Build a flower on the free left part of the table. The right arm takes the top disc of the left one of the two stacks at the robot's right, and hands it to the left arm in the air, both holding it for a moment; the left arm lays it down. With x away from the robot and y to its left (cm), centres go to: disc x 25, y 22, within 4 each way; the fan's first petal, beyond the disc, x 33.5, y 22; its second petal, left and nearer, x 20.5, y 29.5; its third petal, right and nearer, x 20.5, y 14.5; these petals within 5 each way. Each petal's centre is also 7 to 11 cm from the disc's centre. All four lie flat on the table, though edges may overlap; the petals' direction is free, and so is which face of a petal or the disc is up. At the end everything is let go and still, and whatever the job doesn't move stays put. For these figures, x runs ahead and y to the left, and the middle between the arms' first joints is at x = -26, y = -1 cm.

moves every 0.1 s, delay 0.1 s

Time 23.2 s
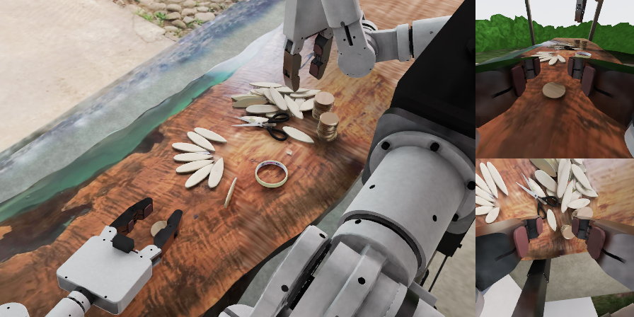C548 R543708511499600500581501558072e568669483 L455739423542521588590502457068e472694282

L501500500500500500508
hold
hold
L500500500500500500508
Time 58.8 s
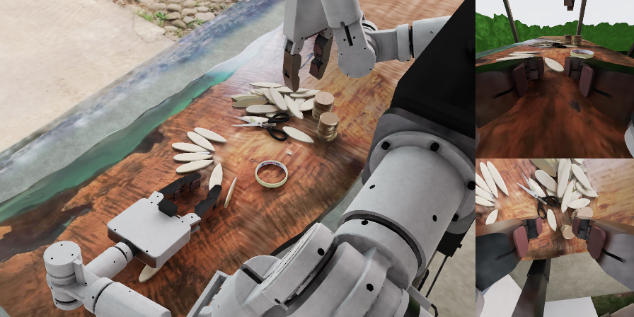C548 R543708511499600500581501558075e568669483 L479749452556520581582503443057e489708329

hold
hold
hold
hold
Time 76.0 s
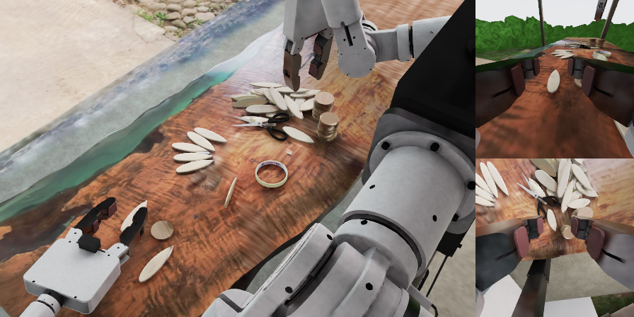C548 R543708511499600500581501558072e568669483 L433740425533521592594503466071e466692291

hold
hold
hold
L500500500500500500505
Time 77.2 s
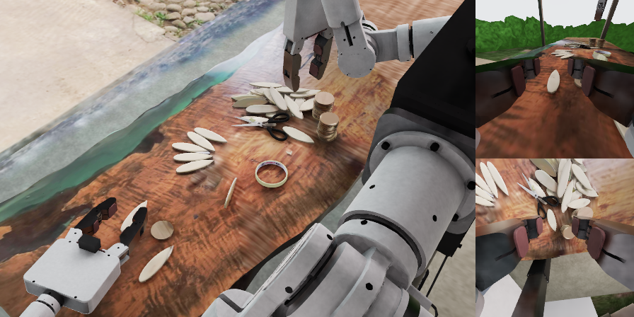C548 R543708511499600500581501558074e568669483 L433740425533521592594503466073e466692291

L500500500500500499506
hold
hold
L500500500500500500506
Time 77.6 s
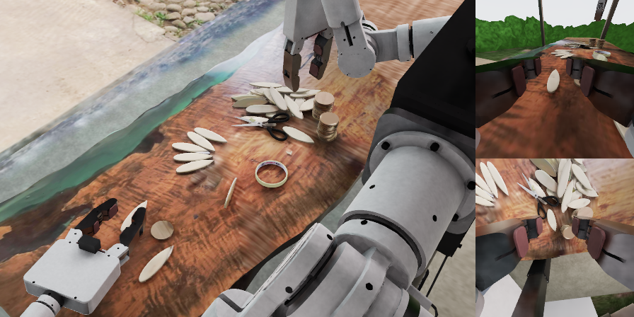C548 R543708511499600500581501558075e568669483 L433740425533521592594503466070e466692291

hold
hold
L500500500500500500506
hold
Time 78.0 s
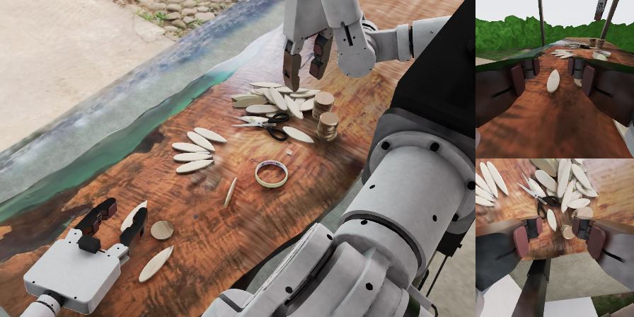C548 R543708511499600500581501558075e568669483 L433740425533521592594503466074e466692291

hold
L500500500500500500507
hold
hold
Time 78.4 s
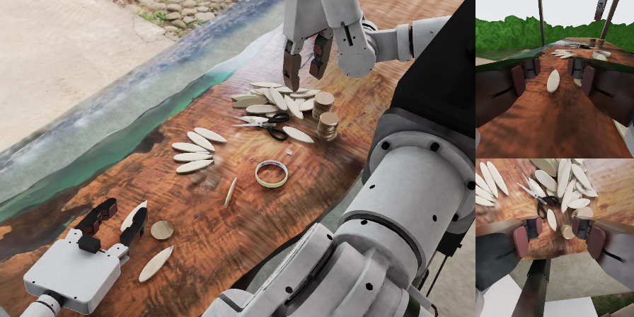C548 R543708511499600500581501558075e568669483 L433740425533521592594503466069e466692291

L500500500500500500507
hold
hold
L500500500500500500507
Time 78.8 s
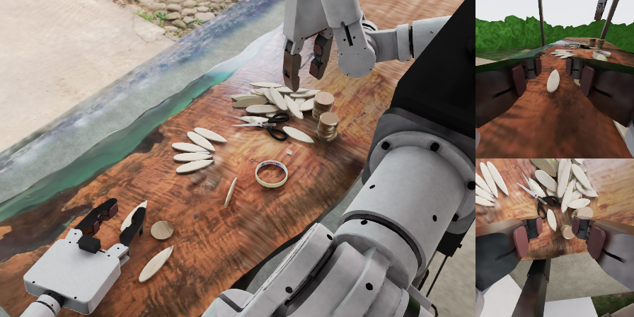C548 R543708511499600500581501558074e568669483 L433740425533521592594503466070e466692291

hold
hold
L500500500500500500507
hold
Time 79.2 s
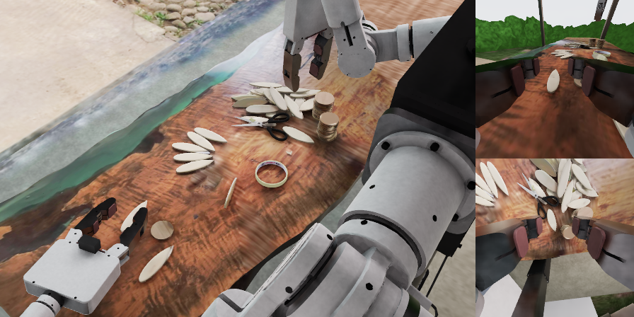C548 R543708511499600500581501558073e568669483 L433740425533521592594503466073e466692291

hold
L501500500500500500508
hold
hold
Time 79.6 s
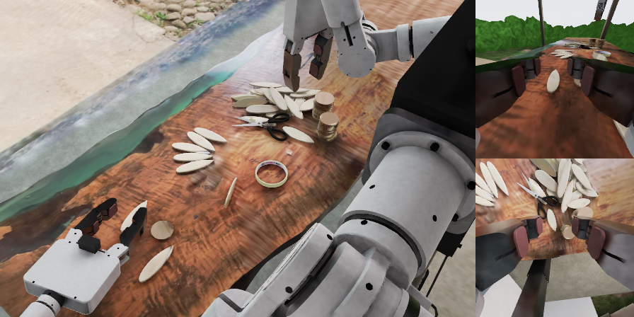C548 R543708511499600500581501558073e568669483 L433740425533521592594503466069e466692291

L499500500500500500507
hold
hold
L500500500500500500508
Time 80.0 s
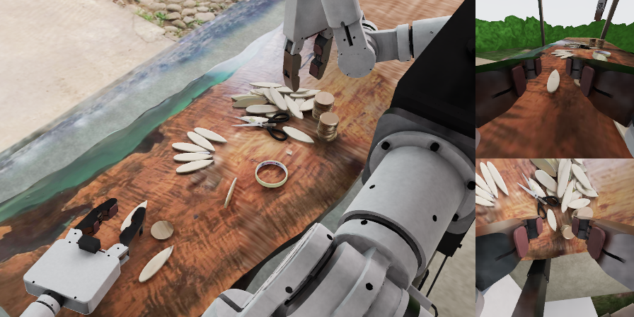C548 R543708511499600500581501558072e568669483 L433740425533521592594503466070e466692291

hold
hold
L500500500500500500508
hold
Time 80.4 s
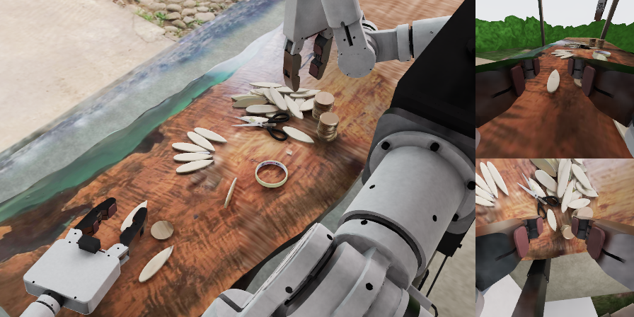C548 R543708511499600500581501558072e568669483 L433740425533521592594503466072e466692291

hold
L500500500500500500508
hold
hold
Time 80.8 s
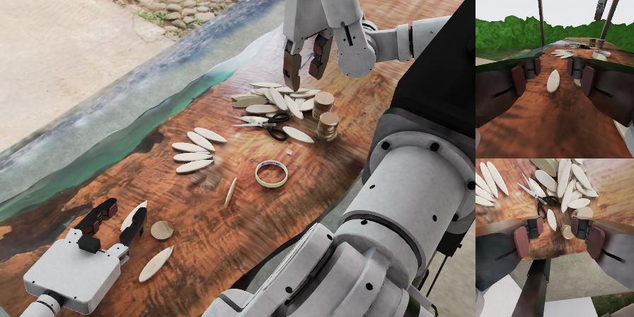C548 R543708511499600500581501558072e568669483 L433740425533521592594503466068e466692291

L500500500500500500507
hold
hold
L500500500500500501507
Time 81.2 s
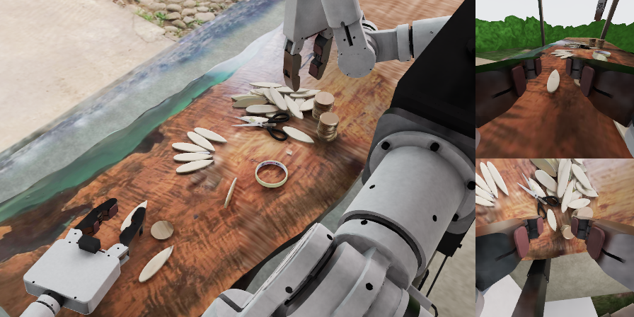C548 R543708511499600500581501558072e568669483 L433740425533521592594503466070e466692291

hold
hold
L500500500500500499508
hold
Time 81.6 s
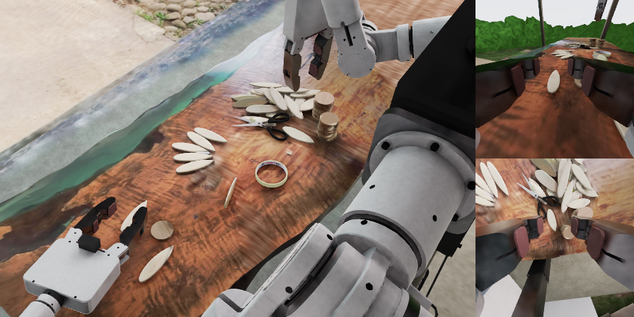C548 R543708511499600500581501558072e568669483 L433740425533521592594503466072e466692291

hold
L501500500500500500508
hold
hold
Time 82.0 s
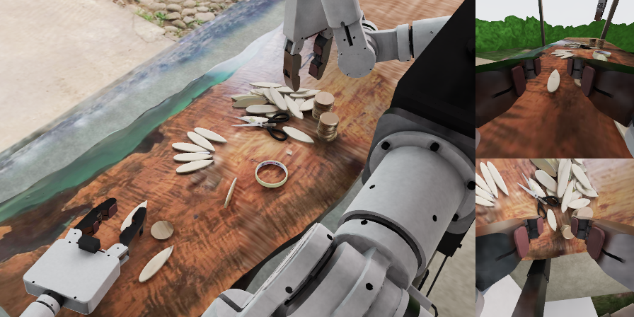C548 R543708511499600500581501558073e568669483 L433740425533521592594503466068e466692291

L500500500500500500507
hold
hold
L499500500500500500508
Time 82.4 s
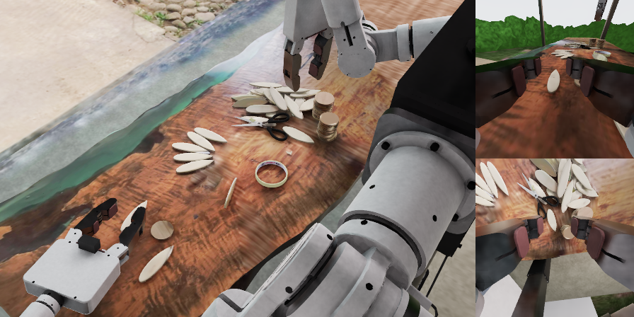C548 R543708511499600500581501558073e568669483 L433740425533521592594503466070e466692291

hold
hold
L500500500500500501505
hold
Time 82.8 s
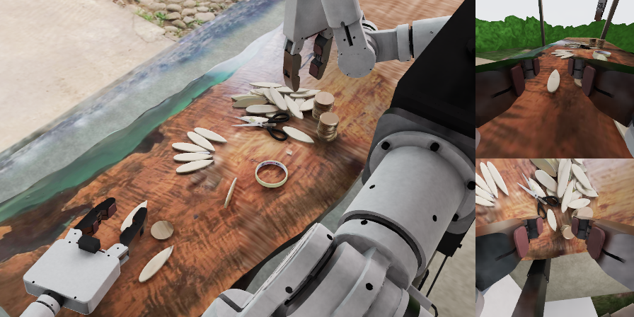C548 R543708511499600500581501558074e568669483 L433740425533521592594503466071e466692291

hold
L500500500500500499506
hold
hold
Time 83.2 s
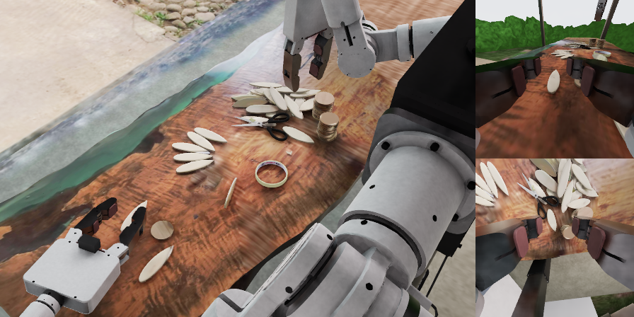C548 R543708511499600500581501558075e568669483 L433740425533521592594503466069e466692291

L500501500500500500505
hold
hold
L507503513500501500500e499501508
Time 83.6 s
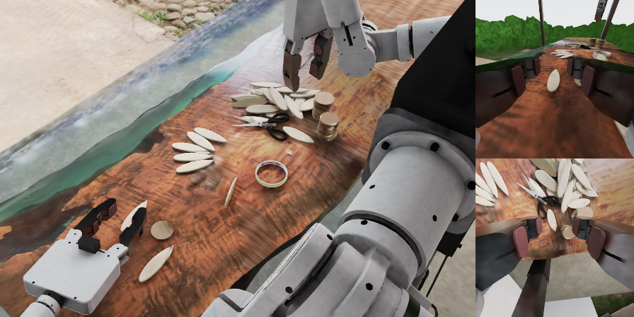C548 R543708511499600500581501558075e568669483 L433740425533521592594502466073e466692293

L526509546501504499500e496504532
L551513582501509498500e493503560
L568511598500512499505e492498577
L568504589500512501500e495492572
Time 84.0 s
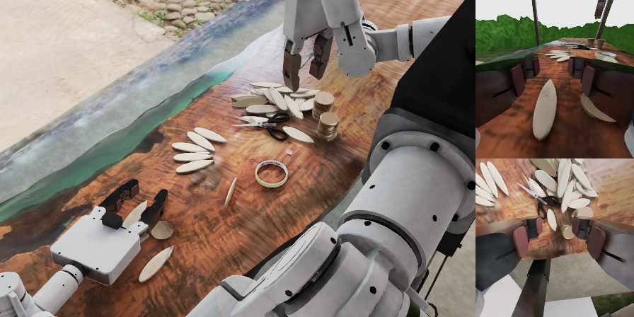C548 R543708511499600500581501558075e568669483 L443744443539520590592501461074e464693304

L549501558500509502500e497491550
L520499524500504501505e499495522
L503499505
hold
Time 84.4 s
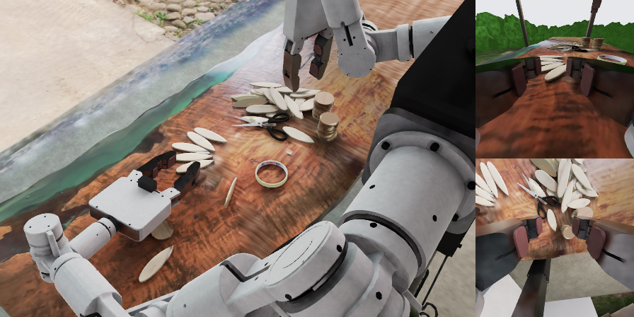C548 R543708511499600500581501558075e568669483 L463745468549521585586502449068e463691325

L500500500500500501505
hold
hold
hold
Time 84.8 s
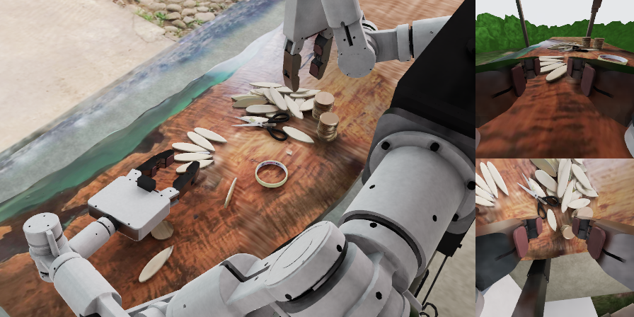C548 R543708511499600500581501558074e568669483 L462745469549521585586503449072e463691324

hold
hold
hold
hold
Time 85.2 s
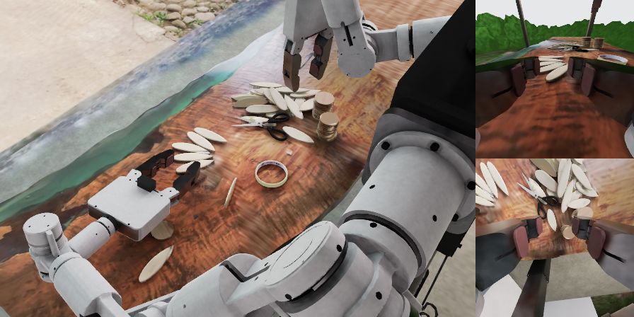C548 R543708511499600500581501558073e568669483 L462745469549521585586503449070e463691324

L500500500500500500505
hold
hold
L500500500500500500506
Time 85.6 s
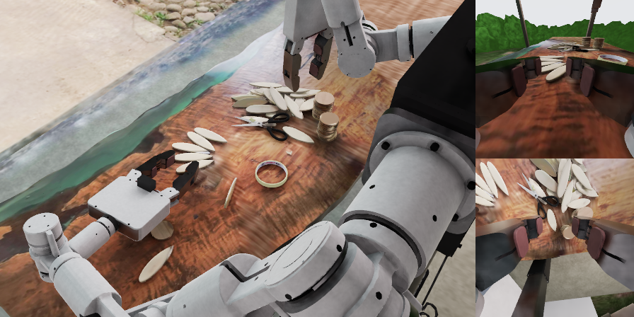C548 R543708511499600500581501558072e568669483 L462745469549521585586503449069e463691324

hold
hold
L500500500500500500506
hold
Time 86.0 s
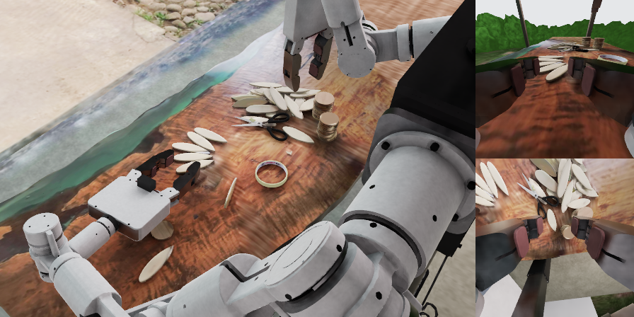C548 R543708511499600500581501558071e568669483 L462745469549521585586503449073e463691324

hold
L500500500500500500508
hold
hold
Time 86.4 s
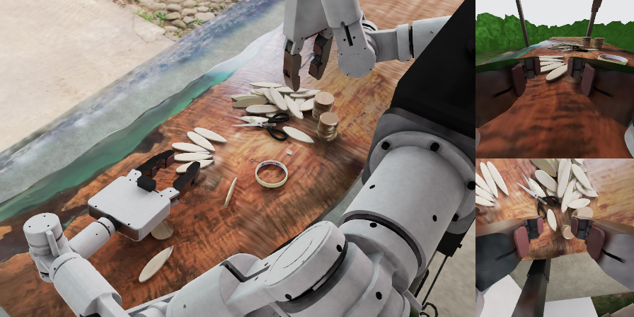C548 R543708511499600500581501558072e568669483 L463745468549521585586503449069e463691324

L500500500500500500507
hold
hold
L500499500500500500508
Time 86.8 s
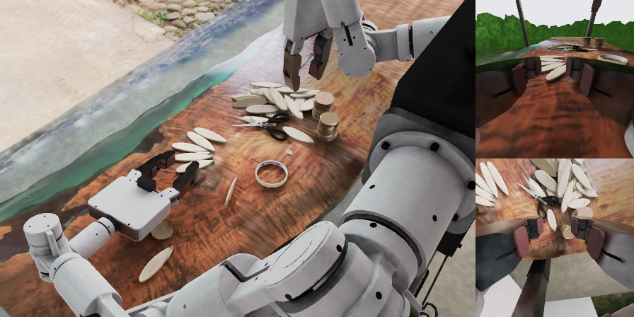C548 R543708511499600500581501558072e568669483 L463745468549521585586503449070e463691324

hold
hold
L500500500500500500508
hold
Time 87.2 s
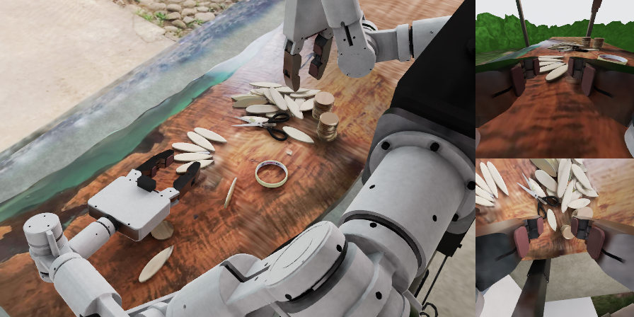C548 R543708511499600500581501558073e568669483 L463745468549521585586503449072e463691324

hold
L500500500500500500506
hold
hold
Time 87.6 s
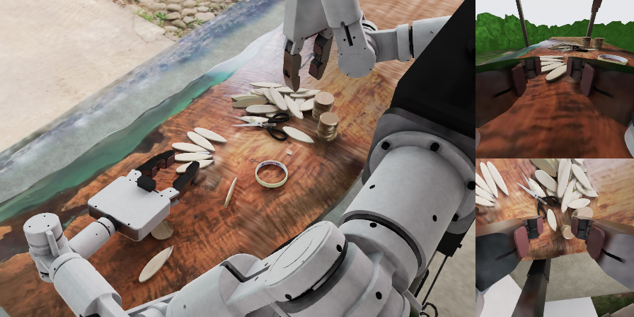C548 R543708511499600500581501558073e568669483 L462745468549521585586503450069e463691324

L500500500500500500505
hold
L500501500500500500488
L500502501500500500490
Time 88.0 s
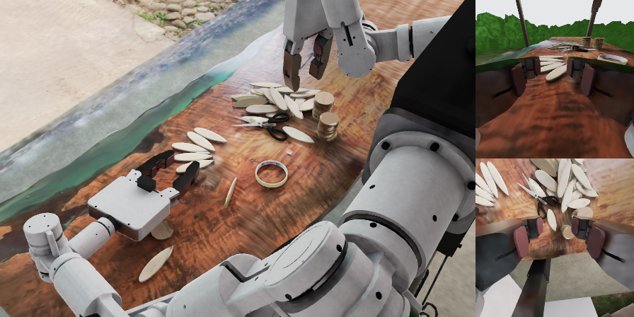C548 R543708511499600500581501558074e568669483 L462745468549521585586503450063e463691324

L500503501500500500505
L501503501
L501502501500500500507
L500502501
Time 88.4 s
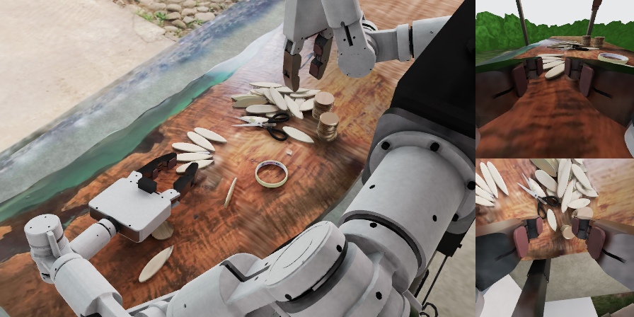C548 R543708511499600500581501558075e568669483 L463747468549521585586503450059e463691325

hold
L500501501500500500505
L501502501
L500502500
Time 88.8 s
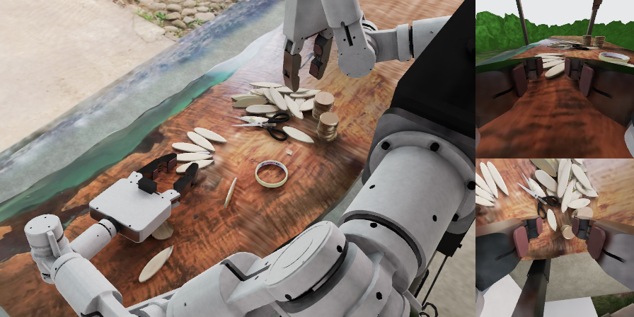C548 R543708511499600500581501558075e568669483 L463747469549521585586503450059e463690326

L500502500
L500501500500500500505
L500501500
L500502500
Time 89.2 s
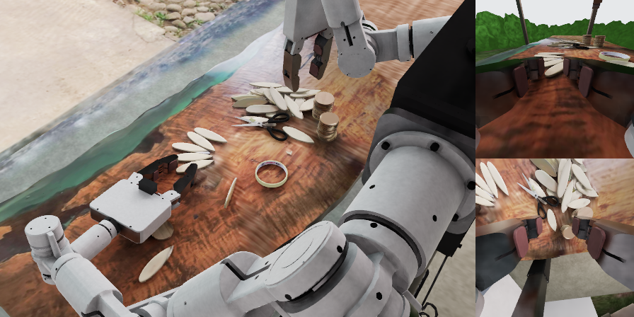C548 R543708511499600500581501558075e568669483 L463748469549521585586503450053e463690326

L500502501501500500506
L500502501
L501502501
L501502500
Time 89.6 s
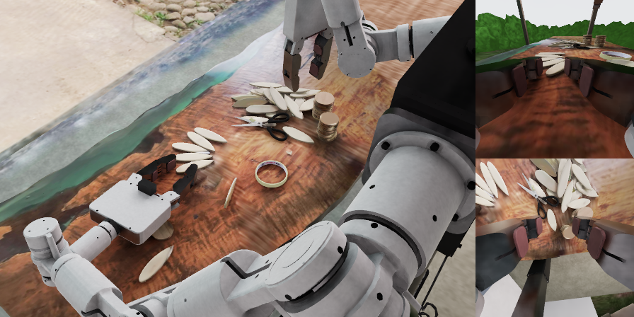C548 R543708511499600500581501558075e568669483 L462749469548520585587503450057e463690328

L500503500
L500503500
L500502500
L500500500
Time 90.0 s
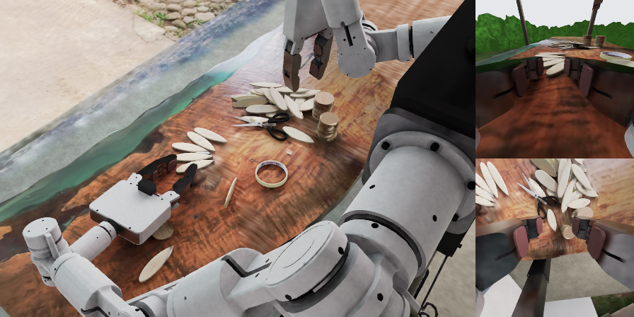C548 R543708511499600500581501558073e568669483 L462749469549520585586503450056e463689329

L500500500
L501500499
L500500499
hold
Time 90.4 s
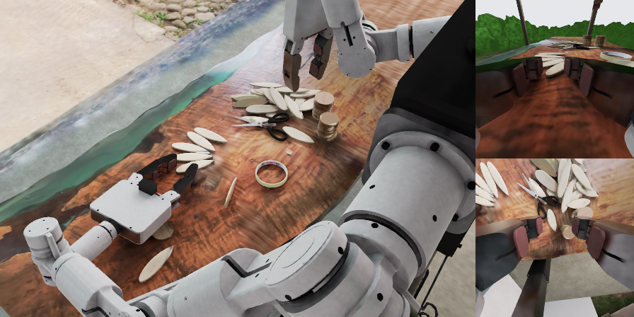C548 R543708511499600500581501558073e568669483 L463749469549520585586503450057e463690329

hold
hold
hold
hold
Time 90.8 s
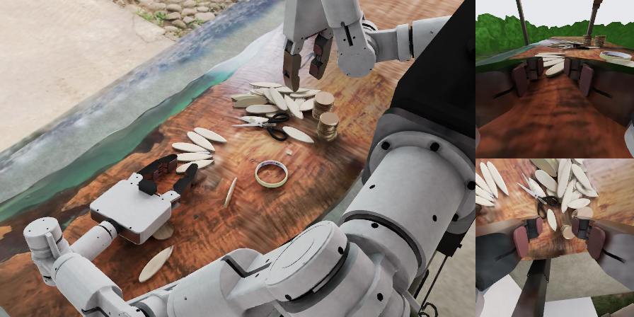C548 R543708511499600500581501558072e568669483 L463749469549520585586503450056e463690329

hold
hold
hold
hold
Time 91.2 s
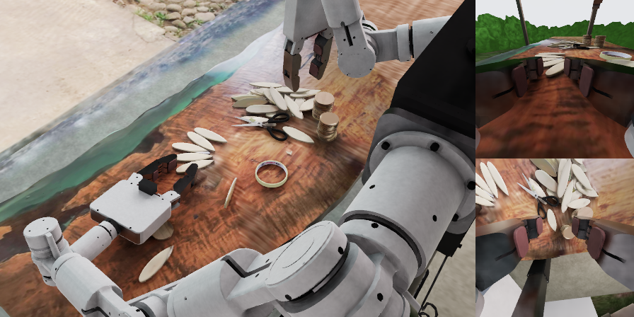C548 R543708511499600500581501558072e568669483 L463749469549520585586503450056e463690329

hold
L503499498
L506498496499500499500
L509500493
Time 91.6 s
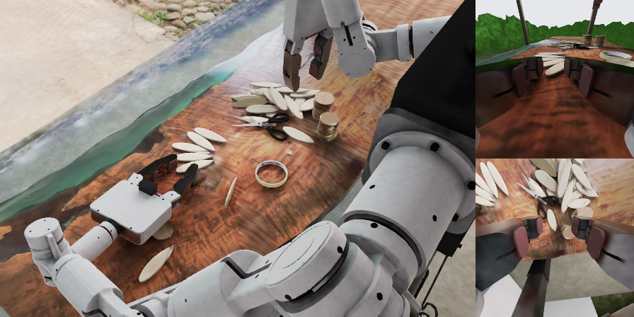C548 R543708511499600500581501558072e568669483 L463749469549520585586503450056e463691327

L509501494500501500500
L509502494e501502496
L507500496500501500500
L506501496e501501499
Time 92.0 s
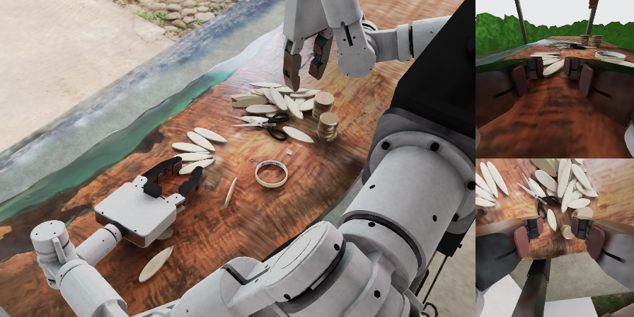C548 R543708511499600500581501558072e568669483 L466749467549520585586503449056e465693322

L505501497500501500495
L506501497500501500494
L505500498500501499506
L505500498
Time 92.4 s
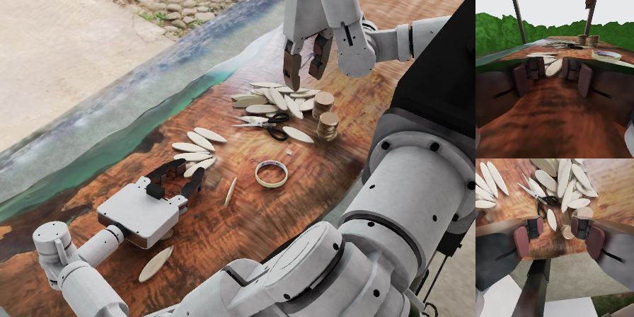C548 R543708511499600500581501558072e568669483 L469749465551520584585503448048e465694321

L504499499
L504501498499501500500
L502501498
L502500499
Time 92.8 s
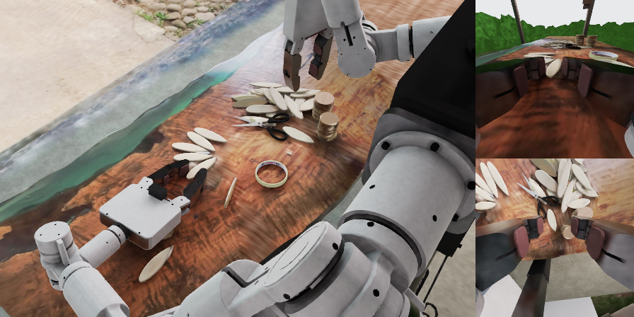C548 R543708511499600500581501558072e568669483 L470749465552520583585503447049e465694321

L502500499
L503501498
L503500498
L503500499
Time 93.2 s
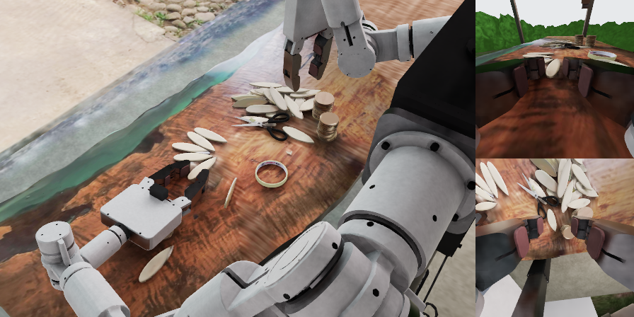C548 R543708511499600500581501558073e568669483 L471749464552521583584503446050e466694320

L502501499500501500500e501500503
L502501499e500500504
L502500499
L503500499
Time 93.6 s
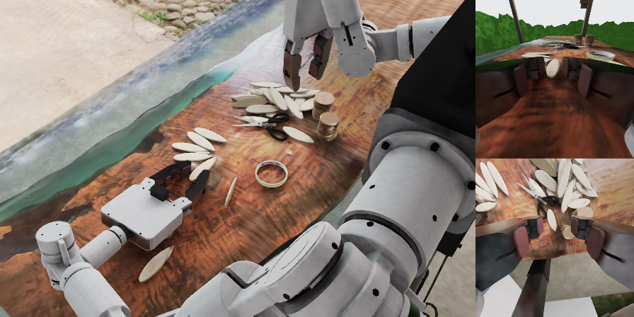C548 R543708511499600500581501558073e568669483 L472749464553521583584503446048e466695320

L503501499
L502500499
L502501498
L502501498
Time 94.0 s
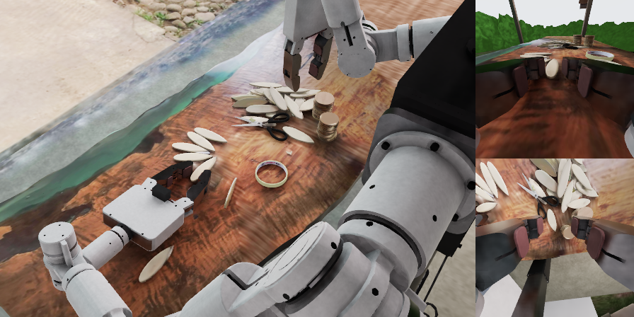C548 R543708511499600500581501558073e568669483 L473749464553521583584503446049e466695319

L502500499500501500500
Le499498504
hold
hold
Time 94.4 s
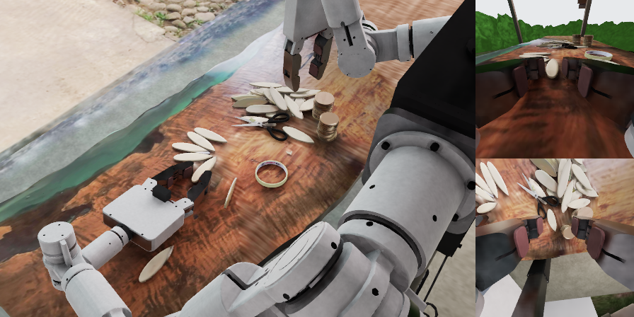C548 R543708511499600500581501558074e568669483 L473749463553521582584503445047e466695319

hold
hold
hold
L500501500500500499505
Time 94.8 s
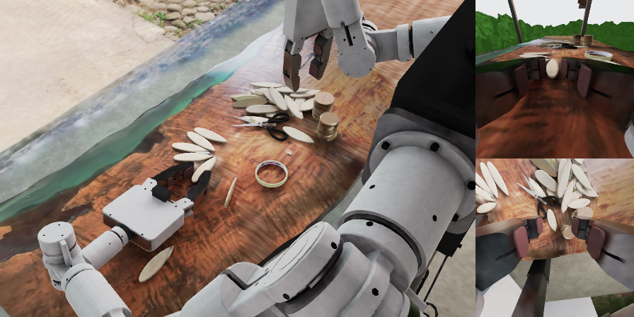C548 R543708511499600500581501558074e568669483 L473749463553521582584503445048e466695319

hold
hold
hold
hold
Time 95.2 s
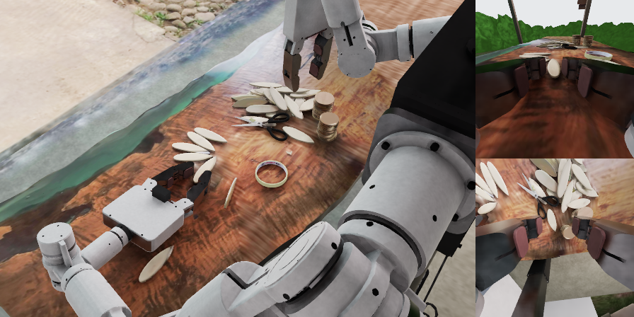C548 R543708511499600500581501558075e568669483 L473749463553520582583503445046e466695320

hold
hold
hold
hold
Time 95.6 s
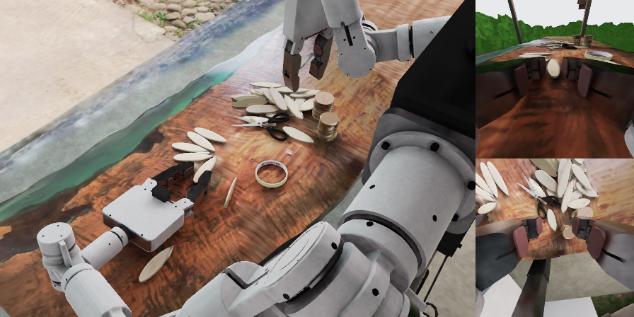C548 R543708511499600500581501558075e568669483 L473749463553520582583503445046e466695320

hold
hold
hold
hold
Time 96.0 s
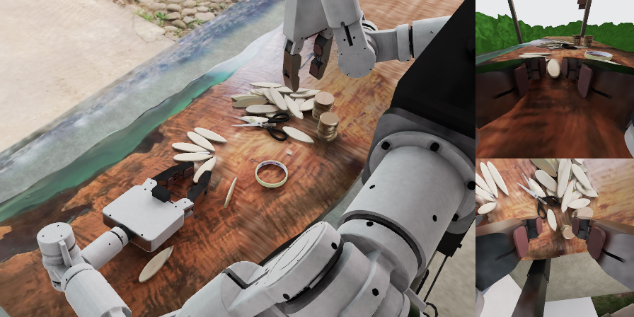C548 R543708511499600500581501558075e568669483 L473749463553520582583503445046e467695319

L501499500500497500500
L502499501500494500500
L503503499500496500500
L503504500
